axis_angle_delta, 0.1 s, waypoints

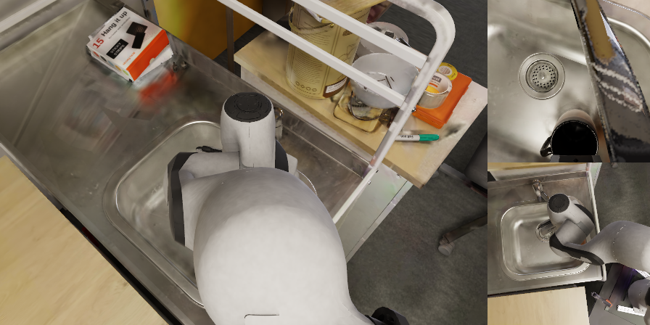R 494 -118 119, 0 0 -100, -59 -80 0, 0. Camera 156 -14 837, 49 -14 -86, -28 -96 -1

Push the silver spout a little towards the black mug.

position: -0.6 1.3 5.0; rotation: 0.45 0.59 -0.67 0.1
